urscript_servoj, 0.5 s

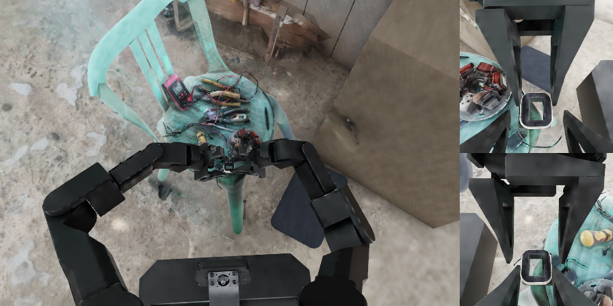R joints -36 23 33 -77 -54 65 52, 428 -46 119, 0 84 -55, 100 -1 -1, 30. L joints 59 -30 -78 82 58 -39 -27, 428 -17 116, -1 -79 -61, -100 2 0, 52. Camera 63 -8 1180, 36 -2 -93, -5 -100 1
servoj([-0.6210, 0.4074, 0.5765, -1.3455, -0.9446, 1.1373, 0.9154]) # right
rq_move(178) # right
servoj([1.0293, -0.5166, -1.3677, 1.4303, 1.0040, -0.6773, -0.4732]) # left
rq_move(124) # left

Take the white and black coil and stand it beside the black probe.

servoj([-0.5946, 0.4386, 0.4966, -1.3219, -0.8611, 1.0689, 0.8592]) # right
rq_move(206) # right
servoj([0.9441, -0.7137, -1.3203, 1.6668, 1.0213, -0.4416, -0.5110]) # left
rq_move(123) # left
